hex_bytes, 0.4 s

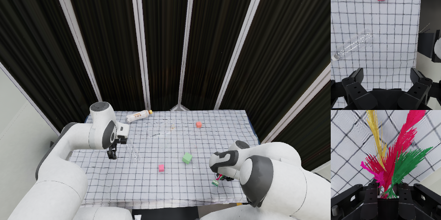R 357 1009 357, -8 99 -11, 73 -1 -69, 20. L -245 773 408, -1 100 -3, 1 -3 -100, 85. Camera 1079, 1 74 67, 100 -2 0

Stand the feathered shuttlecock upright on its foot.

800800800800800800C46800800800800800800002
